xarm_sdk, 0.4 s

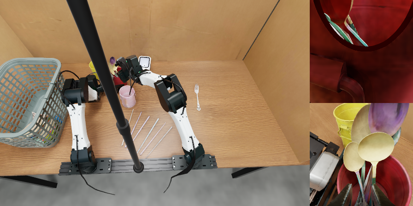R 523 136 129, 53 69 -48, 78 -62 -3, 20. L 541 156 31, 57 -81 -15, -82 -58 2, 89. Camera -181 -49 852, 55 -3 -84, -4 -100 1
right.set_servo_cartesian([522.5, 135.9, 129.5, -177.0, -61.2, 49.0])
right.set_gripper_position(178)
left.set_servo_cartesian([541.2, 156.3, 30.7, 171.2, -81.2, -46.0])
left.set_gripper_position(805)

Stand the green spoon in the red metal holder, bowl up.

right.set_servo_cartesian([477.7, 99.4, 171.6, -186.6, -58.1, 64.5])
right.set_gripper_position(222)
left.set_servo_cartesian([541.3, 156.4, 30.8, 171.2, -81.1, -46.0])
left.set_gripper_position(850)
